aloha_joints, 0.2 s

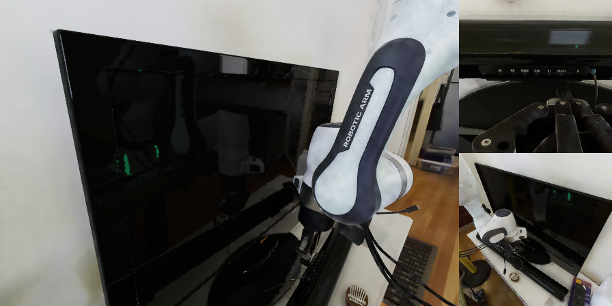R joints 6 24 0 -147 7 177 -17, 443 36 102, 7 2 -100, -29 96 0, 0. Camera 187 448 524, 78 -54 -31, -57 -82 1
[0.108, 0.418, -0.007, -2.571, 0.126, 3.085, -0.298, 0.00]

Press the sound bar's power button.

[0.100, 0.408, -0.002, -2.588, 0.121, 3.090, -0.294, 0.00]
